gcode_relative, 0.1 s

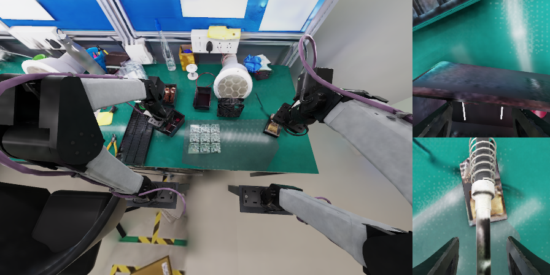R 293 -298 134, 32 -23 -92, -57 -82 1, 43. L 312 225 34, -3 -1 -100, 92 -40 -2, 53. Camera 52 0 563, 35 3 -94, 4 -100 -2

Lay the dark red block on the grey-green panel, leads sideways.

T1 G91 G1 X0.9 Y-0.3 Z-2.4 A0.0 B0.0 C0.0 S41.6
T2 G91 G1 X-0.2 Y0.2 Z-1.3 A0.0 B0.0 C0.0 S52.3
